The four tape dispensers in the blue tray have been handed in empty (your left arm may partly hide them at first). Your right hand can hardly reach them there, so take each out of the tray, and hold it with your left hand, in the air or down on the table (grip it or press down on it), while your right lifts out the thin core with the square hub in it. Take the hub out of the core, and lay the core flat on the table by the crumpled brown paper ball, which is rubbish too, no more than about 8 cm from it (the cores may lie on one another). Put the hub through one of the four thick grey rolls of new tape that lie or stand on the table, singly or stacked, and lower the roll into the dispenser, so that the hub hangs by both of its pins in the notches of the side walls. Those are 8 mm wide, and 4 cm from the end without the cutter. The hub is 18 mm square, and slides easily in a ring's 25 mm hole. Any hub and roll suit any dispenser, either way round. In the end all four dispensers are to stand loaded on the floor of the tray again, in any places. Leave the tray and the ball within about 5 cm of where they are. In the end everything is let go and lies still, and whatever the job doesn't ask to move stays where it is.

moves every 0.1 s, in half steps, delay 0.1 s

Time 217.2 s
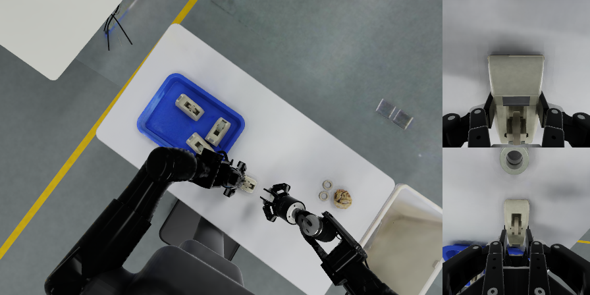C588 R543723212459590518543502590029e588619166 L523745222532594485457501410050e473633243

hold
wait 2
R493506503
R486512508
R478516510
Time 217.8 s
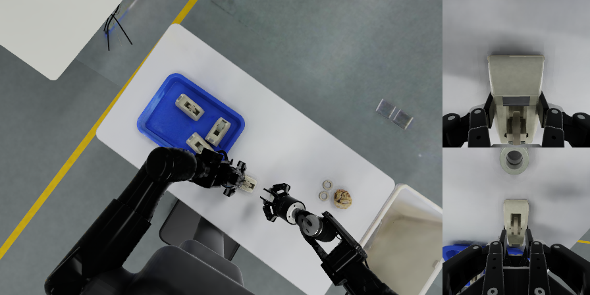C588 R543723212459590518543502590029e588619166 L523745222532594485457500410050e473633243

R471520513
R467522516
R466524517
R465526519500502500500
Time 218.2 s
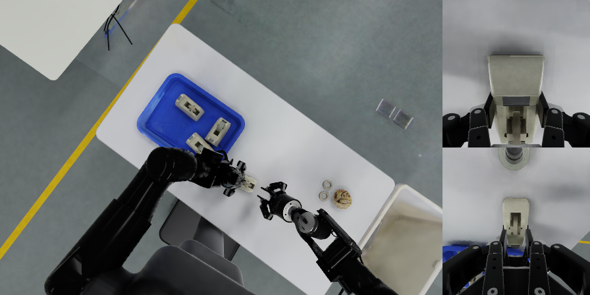C588 R540726213459590517543502590029e586621168 L522745222532594485457500410050e473633243

R465526519
R472520516
R473520514
R473518514
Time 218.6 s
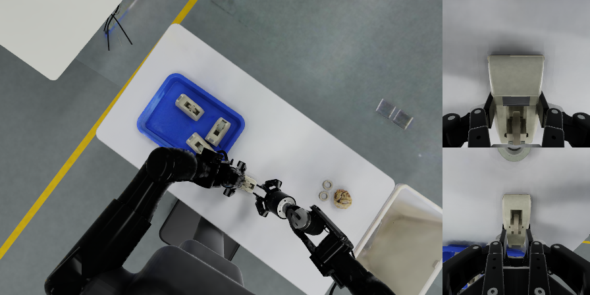C588 R537728215460590518544502590029e583624170 L523745222532594485457500410050e473633243

R475516511
R475516511
R477516512
R478516510
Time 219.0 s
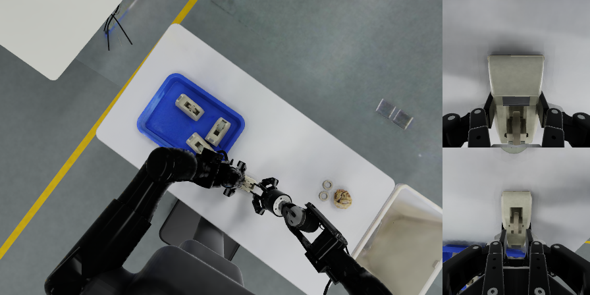C588 R534730216460590518544502590029e581626171 L523745222532594485457501410050e473633243

R480514509
R483516509
R486516508
R489516507
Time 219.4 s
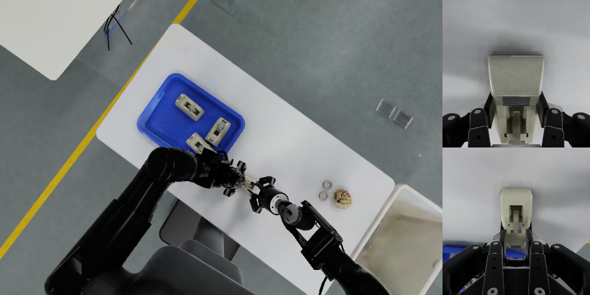C588 R532732217460590518544502590029e580627172 L523745222532594485457501410050e473633243

R490516506
R490514506
R491514504
R492512502
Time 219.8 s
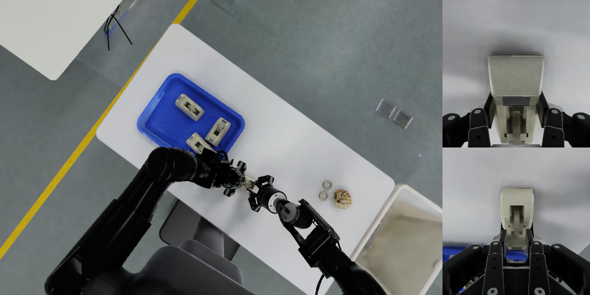C588 R532733218460590518544502590029e578629173 L523745222532594485457501410050e473633243

R493512500
R493512500
R496512500
R496512500e497516493
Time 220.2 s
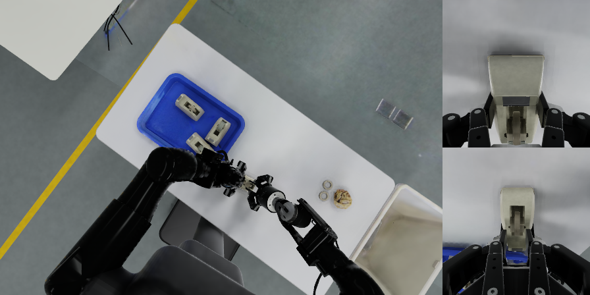C588 R531735218460590518544502590029e578630173 L523745222532594485457501410050e473633243

R496510500e498516492
R496510500
R495508501
R496508500
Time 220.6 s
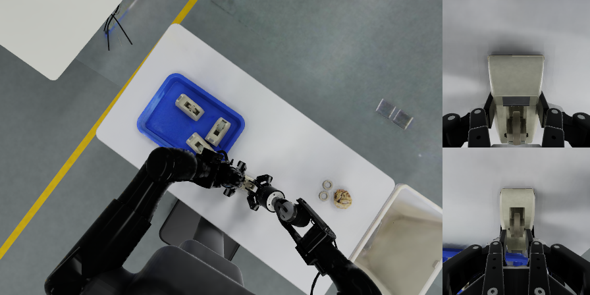C588 R531736218460590518544502590029e577631172 L523745222532594485457501410050e473633243

R495508501
R495508501
R495508501
R495508501
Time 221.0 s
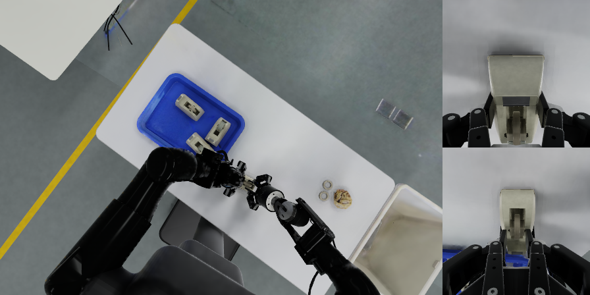C588 R531736218460590518544502590029e577632172 L523745222532594485457501410050e473633243

R495506501
R495504501
R496502500
R496502500
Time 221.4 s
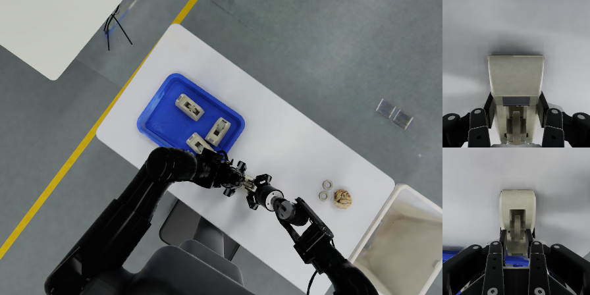C588 R530737218460590518544502590029e576633172 L523745222532594485457501410050e473633243

R496502500
R497500501500502500471
R498500499500502500471
R500500500500502500484
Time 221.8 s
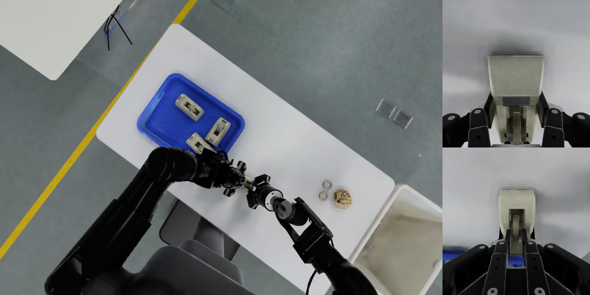C588 R530737218460590518544502590008e576633172 L523745222532594485457501410050e473633243

R500500500500502500494
R500500500500502500494
R500500500500500500494
hold
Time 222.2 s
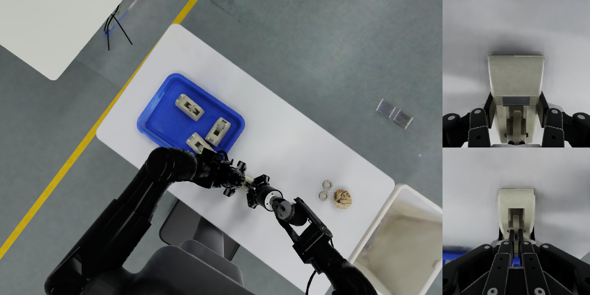C588 R530737218460590518545502589008e576633172 L523745222532594485457501410050e473633243

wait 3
R503494499
R502490501
R502486501
R502482504 Le480512507
R503480507 Le475514506
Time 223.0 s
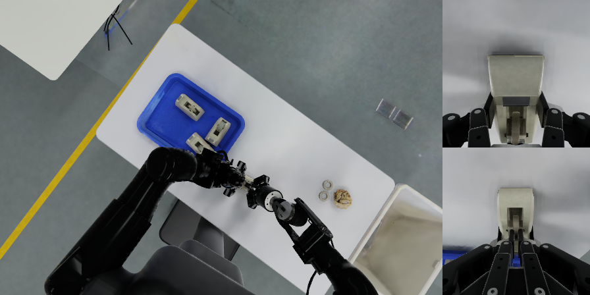C588 R530737218460590518544502590008e576633172 L523745222532594485457501410050e472633244

R504480509
R504478509
R503478507
R501476505
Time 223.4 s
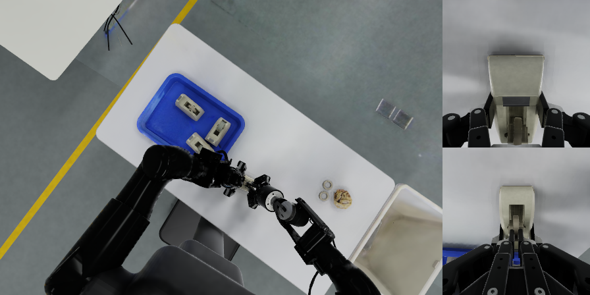C588 R530735218460590518544502590008e577631172 L523745222532594485457501410050e470634244

R501476505 Le479512504
R501470505 Le479514504
R502464504
R503460507502506501494e522482487
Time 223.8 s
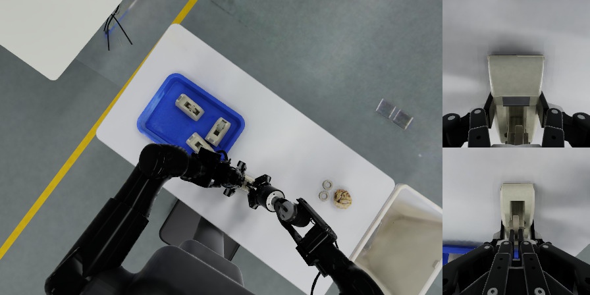C588 R530733219460590518544502590008e578630172 L523745222532594485457501410050e469636244

R507458509502512501494e524484484
R510460515502520501494
R514460520504528500494 Le487510502
R516464521504530500494 L497488501500500500517e482500508
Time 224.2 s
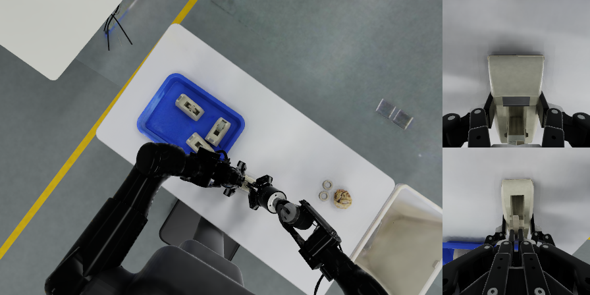C588 R530728219460590520548502588008e581628171 L523745222532594485457501410050e467637245

R516470521504530500494 L495476501500500500517
R515476518503530502494 L492466502500500500514
R514480515502528501494 L489464503500500500505
R514480515502528501494e511492490 L491456507
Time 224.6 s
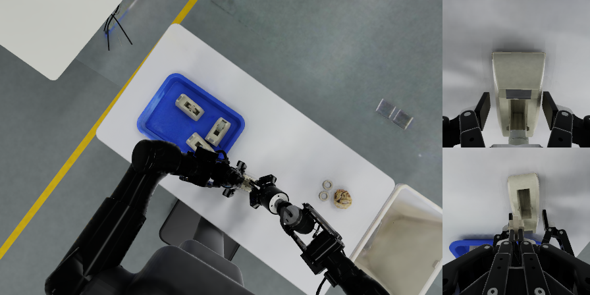C588 R532725221462589526558501582008e583628169 L522743222532594485457500410064e465636246

R514482515502528501494e510490494 L493454508
R514482515502528501494 L490450508501498498500e470472527
R514484515502524501494 L491456507e471476522
R518480517502528501494 L495454509501494491500
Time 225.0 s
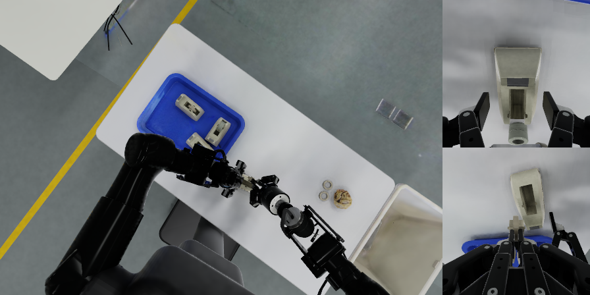C588 R533723222465589530566501575008e584627167 L521738222532594485457500410065e462633249

R518478520503532502494 L498454511499492486500
R517478519503530502494e508488498 L501460510499492486500
R518478517503534502494e507488497 L506460513498486476464
R519476518503538502494 L511462513496480467464
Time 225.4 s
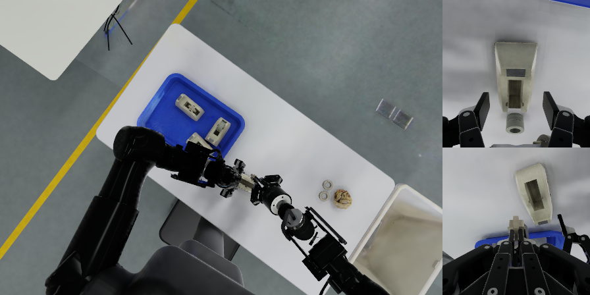C588 R534721224468588535575501566008e585627166 L521733224537592486460502408055e456632251

R522472525503542502494 L515464514495472457475
R526470527503544502494 L517466515494468452492
R525468529503546502494 L519466516491466448500
R527470525503548502494e503494499 L520466517492464447500
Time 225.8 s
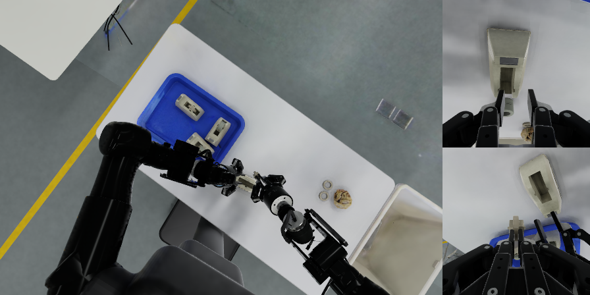C588 R536718227473587541584501555008e586626166 L523729226551585489469506405030e449633252

R525470524503548502494e501492503 L519466518492462444500
R527470525503550502494 L519466518492462444500
R528468528503550502494 L519464518492462444500
R528466528503550502494 L519464518490462443500
